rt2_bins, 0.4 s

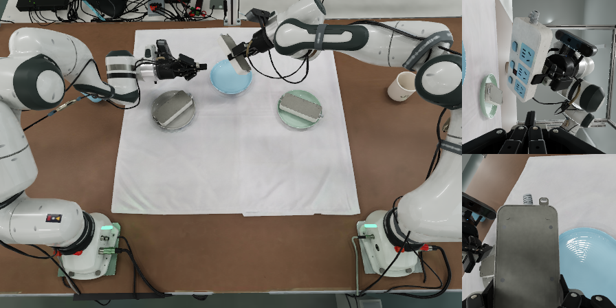R 632 3 176, 6 73 -68, 52 -60 -60, 71. L 577 121 192, -1 -100 7, 0 7 100, 1. Camera -95 18 1033, 36 1 -93, -1 -100 -1

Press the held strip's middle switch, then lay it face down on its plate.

0 137 132 99 82 105 160 165 128 128 128 128 128 128 255
